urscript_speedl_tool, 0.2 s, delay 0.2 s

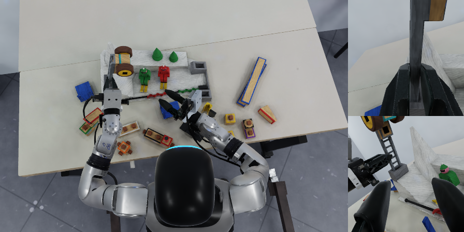R -33 890 354, -81 -20 55, 42 45 79, 44. L -204 864 398, -12 1 99, 96 27 11, 10. Camera 1013, 0 95 31, 100 0 0

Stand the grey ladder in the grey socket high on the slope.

speedl(in_tool([0.000, 0.000, 0.000, 0.00, 0.00, 0.00]), a=5) # right
rq_move(113) # right
speedl(in_tool([0.002, 0.001, -0.001, 0.00, 0.00, 0.00]), a=5) # left
rq_move(255) # left
